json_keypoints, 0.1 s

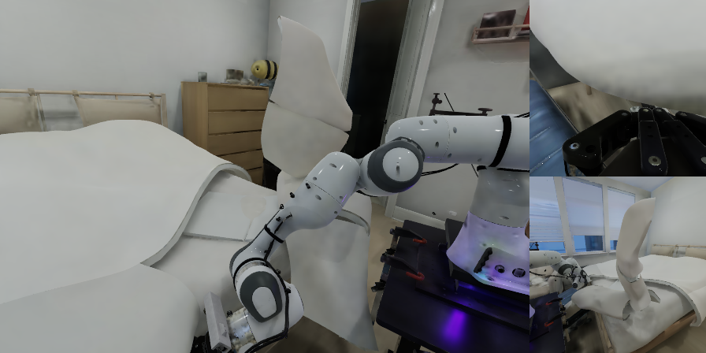R 569 583 -45, 57 73 -38, 78 -62 0, 0. Camera 200 809 561, 49 -81 -32, -85 -53 6
{"arm": {"points": [499.8, 496.0, 0.3, 560.7, 589.5, -44.8, 576.7, 576.9, -44.9]}}

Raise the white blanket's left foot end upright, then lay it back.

{"arm": {"points": [503.2, 497.1, 24.7, 565.2, 591.7, -16.5, 580.9, 579.3, -16.6]}}
